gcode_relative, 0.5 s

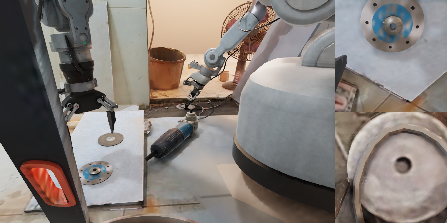R 404 -339 2, 40 6 -91, 14 -99 -1, 101. L 332 368 137, -6 -3 -100, -29 -96 4, 101. Camera -50 672 379, 47 -81 -34, -87 -50 0

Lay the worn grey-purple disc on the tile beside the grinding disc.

T1 G91 G1 X16.7 Y8.3 Z11.3 A0.0 B0.0 C0.0 S94.7
T2 G91 G1 X0.0 Y0.0 Z0.0 A0.0 B0.0 C0.0 S101.4
